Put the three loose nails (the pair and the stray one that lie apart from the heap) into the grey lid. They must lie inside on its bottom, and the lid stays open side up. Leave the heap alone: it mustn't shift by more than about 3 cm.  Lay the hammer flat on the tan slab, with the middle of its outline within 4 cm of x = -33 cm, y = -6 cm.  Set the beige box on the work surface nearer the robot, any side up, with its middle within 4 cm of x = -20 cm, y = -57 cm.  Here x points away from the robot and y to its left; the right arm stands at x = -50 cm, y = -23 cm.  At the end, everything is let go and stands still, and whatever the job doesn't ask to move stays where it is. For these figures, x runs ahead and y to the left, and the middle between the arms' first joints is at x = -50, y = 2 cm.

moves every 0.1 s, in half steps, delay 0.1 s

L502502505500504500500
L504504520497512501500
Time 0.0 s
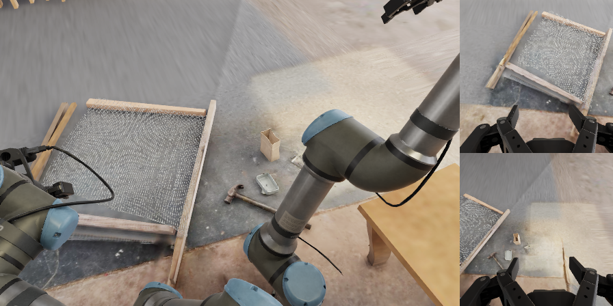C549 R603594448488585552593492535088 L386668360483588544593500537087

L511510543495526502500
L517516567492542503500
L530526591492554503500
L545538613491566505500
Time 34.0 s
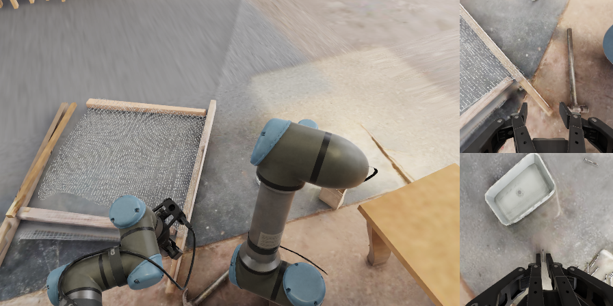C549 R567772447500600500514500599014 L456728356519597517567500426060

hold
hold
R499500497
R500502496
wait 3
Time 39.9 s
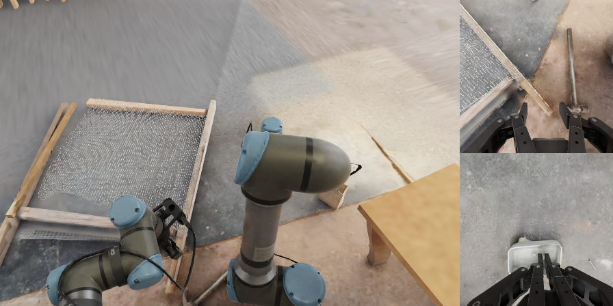C549 R536767446500600500456500590008 L456728356519597517567500426060

R489422576500478500506
R489448566500480500506
R495480526500492500500
hold
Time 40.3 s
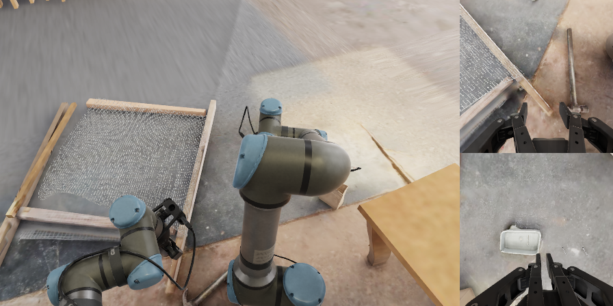C549 R535756456500600500448500585014 L456728356519597517567500426060

hold
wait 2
R498504508500494500500
R497512530500478500500
R493526558500456500500
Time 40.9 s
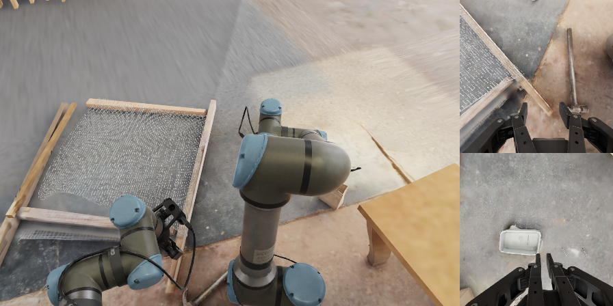C549 R535756457499600500445500584014 L456728356519597517567500426060

R488536578500440500500
R484542583500436500500
R484540572500444500500
R488530550500460500500
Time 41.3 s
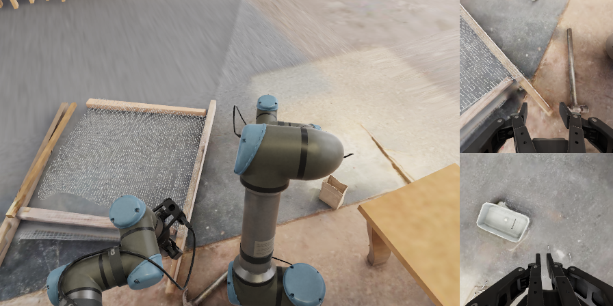C549 R533763470499600500419500559014 L456728356519597517567500426060

R494516523500482500500
R498504508
hold
hold
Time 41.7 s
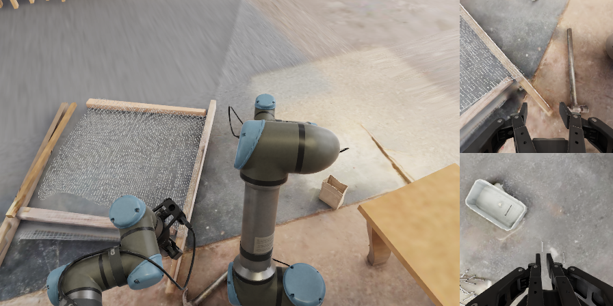C549 R532765474499600500413500549014 L456728356519597517567500426060

hold
R498506499
R497512497
R496516494
R496516494
R498514495
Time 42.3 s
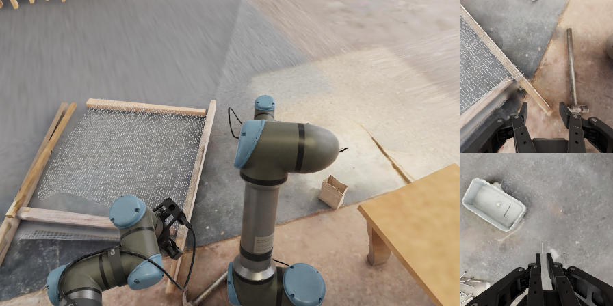C549 R532767474499600500413499549014 L456728356519597517567500426060

R498512495
R498510495
R498510495
R497510497
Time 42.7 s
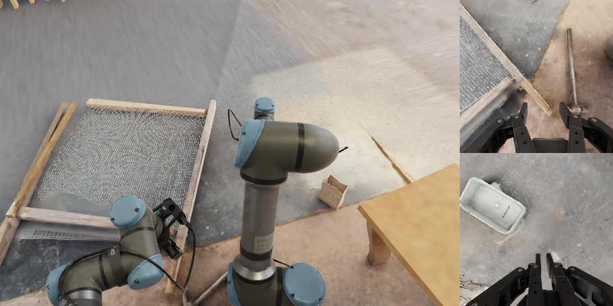C549 R531769473499600500413499549014 L456728356519597517567500426060

R497510497
R497508497
R498508495
R498508495
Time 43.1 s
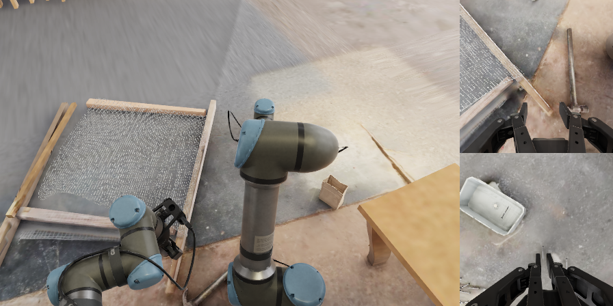C549 R531770473499600500413499549014 L456728356519597517567500426060

R497508497
R497508497
R497508497
R497506497
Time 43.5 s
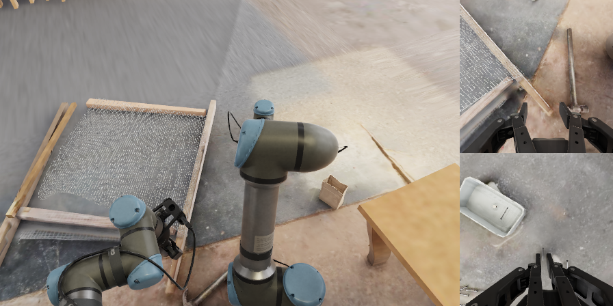C549 R531771473499600500413499549014 L456728356519597517567500426060

R499506497
R499506497
R499506497
R499506497
